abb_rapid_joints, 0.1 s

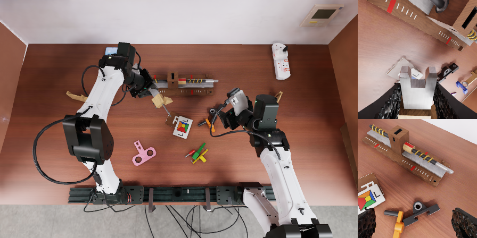R joints 1 64 44 -22 -26 -26, 321 -171 203, 66 44 -61, 59 -81 5, 71. L joints -8 116 100 -64 29 -41, 412 114 154, 9 -50 -86, 49 -73 47, 30. Camera 38 5 903, 31 0 -95, 0 -100 0
T_ROB_R: MoveAbsJ [0.8,64.1,43.9,-22.2,-26.0,-25.6], vmax, fine, tool0;
T_ROB_R: g_MoveTo 70.8;
T_ROB_L: MoveAbsJ [-8.1,116.0,99.9,-64.1,28.7,-40.8], vmax, fine, tool0;
T_ROB_L: g_MoveTo 29.9;

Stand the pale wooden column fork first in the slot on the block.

T_ROB_R: MoveAbsJ [13.1,62.2,39.2,-11.4,-10.0,-13.4], vmax, fine, tool0;
T_ROB_L: MoveAbsJ [-8.6,113.0,97.8,-61.9,34.5,-51.5], vmax, fine, tool0;
T_ROB_L: g_MoveTo 0.0;
